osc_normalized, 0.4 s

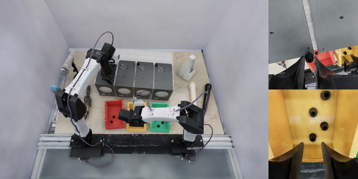R 108 2 47, 36 -1 -93, -4 -100 0, 37. L 321 159 210, 23 -15 -96, -26 -96 9, 17. Camera -143 22 970, 47 -1 -88, 0 -100 1

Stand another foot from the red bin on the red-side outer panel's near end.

[0.002, -0.003, -0.063, 0.000, 0.000, 0.000, 0.12, -0.008, 0.002, -0.039, 0.000, 0.000, 0.000, 0.75]
